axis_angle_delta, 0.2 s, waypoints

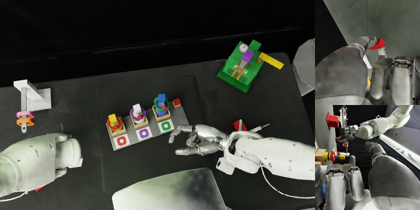R 322 -59 173, -25 97 1, -79 -20 58, 38, tips -54 -71 200, -51 -118 200, -27 -76 100, -7 -79 93, 14 -82 84. L 441 295 65, 35 -36 -87, -14 89 -43, 13, tips -43 84 192, -42 105 192, -26 77 98, -6 78 94, 16 80 88. Camera 170 25 1028, 32 -6 -94, -18 -98 0

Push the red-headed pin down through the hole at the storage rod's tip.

right rotation: 0.22 -0.50 -0.83 0.1; gripper: 4.0; thumb: 0.0 -0.1 0.0; index: 0.0 0.0 0.0; little: 0.0 0.0 0.0
left position: -0.6 0.7 -0.3; rotation: -0.50 0.14 0.85 22.2; gripper: 0.0; middle: 0.0 0.0 0.0; little: 0.0 0.0 0.0
